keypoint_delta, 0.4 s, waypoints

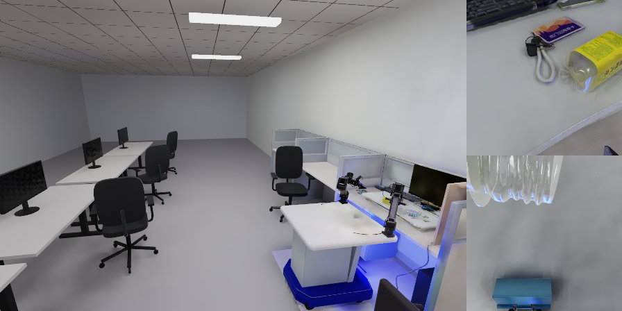R 1599 1050 2001, 5 100 2, 53 -1 -85, 10. L 1450 933 2287, 91 31 -26, -27 0 -96, 87. Camera 1122, 0 24 97, 100 0 0

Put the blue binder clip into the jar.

R503427491508500500500500506 L500500500499500496501500504
